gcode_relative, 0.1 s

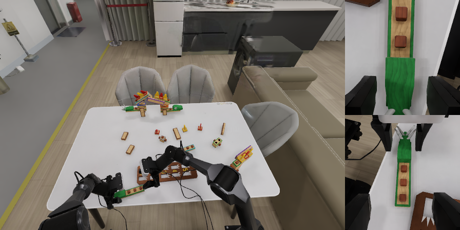R 243 151 125, -24 69 -68, 95 31 -3, 62. L 203 289 41, 7 -30 -95, -97 -26 1, 51. Camera -68 23 907, 69 -3 -72, -5 -100 0

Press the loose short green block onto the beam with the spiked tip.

T1 G91 G1 X7.4 Y-10.2 Z3.0 A-1.9 B-1.6 C0.5 S60.6
T2 G91 G1 X1.4 Y1.4 Z5.9 A0.4 B0.0 C1.3 S51.1
